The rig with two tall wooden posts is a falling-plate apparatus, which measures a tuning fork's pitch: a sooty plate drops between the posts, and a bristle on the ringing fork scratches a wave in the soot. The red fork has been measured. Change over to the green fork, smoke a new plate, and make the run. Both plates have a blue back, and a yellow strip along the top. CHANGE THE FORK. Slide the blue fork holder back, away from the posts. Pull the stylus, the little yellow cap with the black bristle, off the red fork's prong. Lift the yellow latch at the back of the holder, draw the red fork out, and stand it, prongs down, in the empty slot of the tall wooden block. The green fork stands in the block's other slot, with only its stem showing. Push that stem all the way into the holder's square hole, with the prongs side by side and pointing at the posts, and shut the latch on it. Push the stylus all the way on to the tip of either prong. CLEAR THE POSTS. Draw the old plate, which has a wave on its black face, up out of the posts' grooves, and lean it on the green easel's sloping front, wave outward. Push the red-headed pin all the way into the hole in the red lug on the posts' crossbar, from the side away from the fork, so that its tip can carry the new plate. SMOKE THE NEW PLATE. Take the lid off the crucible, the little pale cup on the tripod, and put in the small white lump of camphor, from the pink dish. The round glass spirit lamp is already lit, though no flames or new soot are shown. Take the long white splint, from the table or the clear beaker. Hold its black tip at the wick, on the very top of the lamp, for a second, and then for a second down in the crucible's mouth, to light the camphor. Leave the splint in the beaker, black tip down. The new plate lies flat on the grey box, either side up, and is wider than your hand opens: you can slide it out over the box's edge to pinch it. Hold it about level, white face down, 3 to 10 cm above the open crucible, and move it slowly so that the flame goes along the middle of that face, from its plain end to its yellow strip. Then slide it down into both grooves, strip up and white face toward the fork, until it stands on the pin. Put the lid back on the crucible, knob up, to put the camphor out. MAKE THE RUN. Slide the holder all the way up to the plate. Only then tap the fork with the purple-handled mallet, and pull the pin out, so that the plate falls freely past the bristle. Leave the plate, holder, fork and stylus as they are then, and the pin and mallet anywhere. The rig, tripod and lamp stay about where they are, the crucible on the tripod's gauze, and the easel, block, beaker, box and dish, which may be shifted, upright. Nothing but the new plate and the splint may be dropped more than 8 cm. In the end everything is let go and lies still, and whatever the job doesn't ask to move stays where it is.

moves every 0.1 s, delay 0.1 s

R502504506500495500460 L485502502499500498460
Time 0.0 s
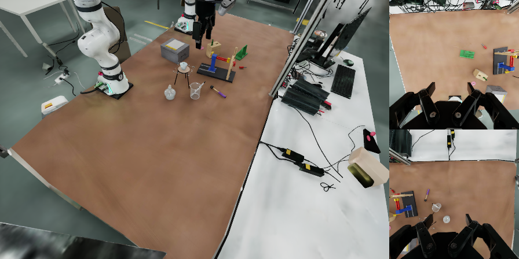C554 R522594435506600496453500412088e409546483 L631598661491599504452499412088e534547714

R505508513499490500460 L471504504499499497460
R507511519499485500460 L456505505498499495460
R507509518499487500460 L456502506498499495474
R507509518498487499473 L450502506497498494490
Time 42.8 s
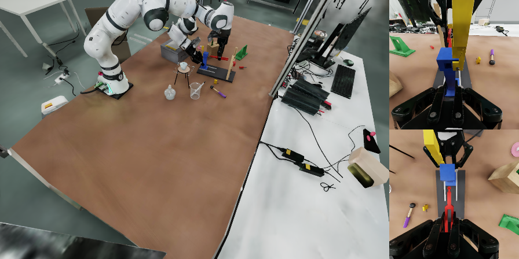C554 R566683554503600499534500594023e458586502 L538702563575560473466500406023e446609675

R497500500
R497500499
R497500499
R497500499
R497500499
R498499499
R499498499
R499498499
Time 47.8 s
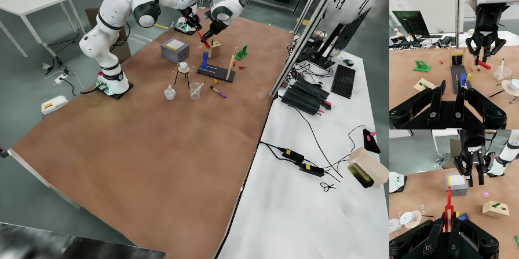C554 R530649554452579538562500578023e452576488 L525642587568562460448501414036e445573721

R502499502 L482458486499508501500
R502500501 L479459478499509500500
R502501502 L477457471499510500500
R502501502 L480461473499509500500
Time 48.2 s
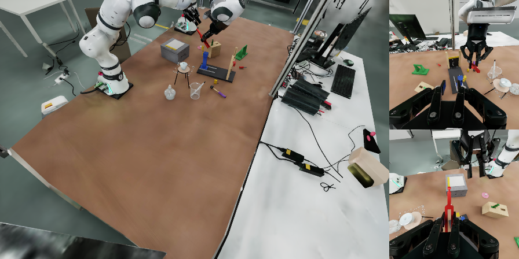C554 R530649555452578539563500578023e453576487 L522635585565562456444501417036e447570723

R502500501 L481470471499507500500
L483478470499506501500
L484483468499505500500
L487485468499505500500
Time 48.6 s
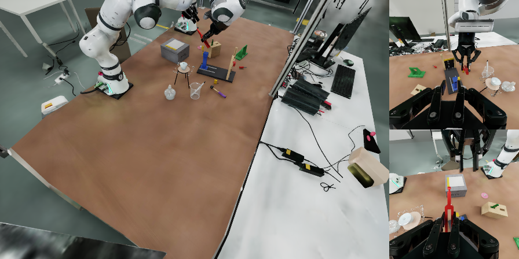C554 R531649555452578540563499578023e453577487 L518631579562562453440500420036e449568722

L489485469499504499500
L490485472499504499500
L490484473499504499500
L490484475499504499500
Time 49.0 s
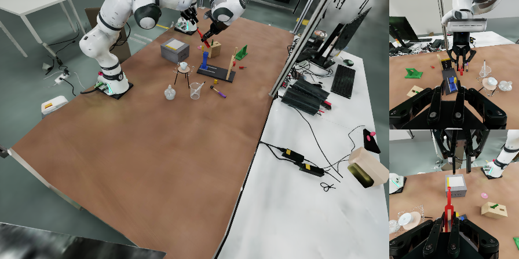C554 R531649555452578539563499578023e453577487 L517632575562563452439501421036e450568719

L490484476499504499500
L490485476499504499500
L491485479499504500500
L492485482499503500500
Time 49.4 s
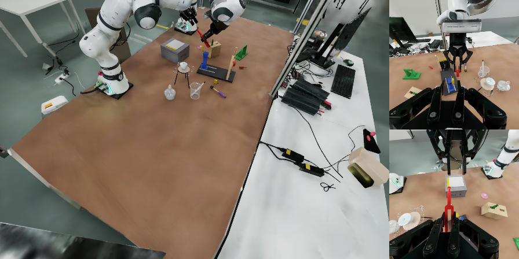C554 R531649555451578539562499578023e453577487 L516631572561563452438501422036e450567717

L493485484499503500500
L493485485499503499500
L493486486499503499500
L494486486499503499500
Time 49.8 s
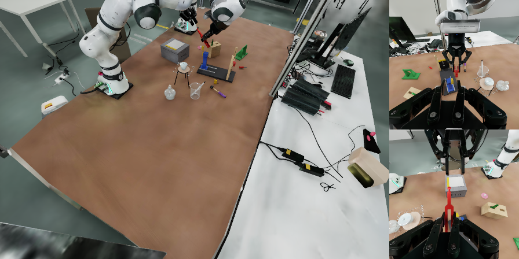C554 R531649555451578539563499578023e453577487 L515630571561563451437500422036e451567716

L495488488
L497492492
L498497496
hold
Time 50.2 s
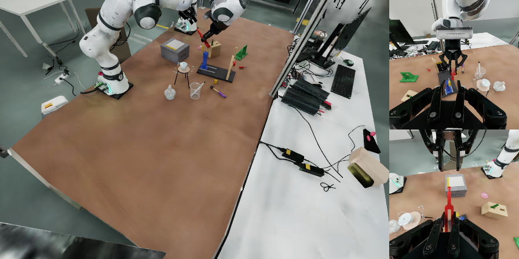C554 R531649555451578539563500578023e453577487 L514627568560562449436500424036e451567715

hold
L500501502
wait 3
L507509495499499499500
L513516490
L514517489498499499500
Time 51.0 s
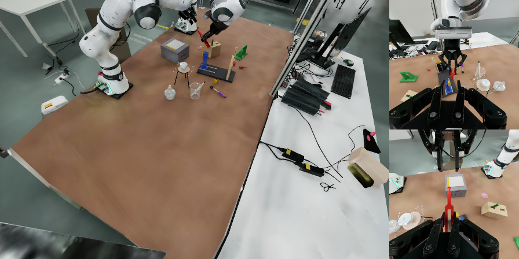C554 R531649555452578539563500578023e453577487 L515630568561562450436502423036e451568712

L515515486497499498500
L513512486496499498500
L511509487496499498500
L509507488496499499500
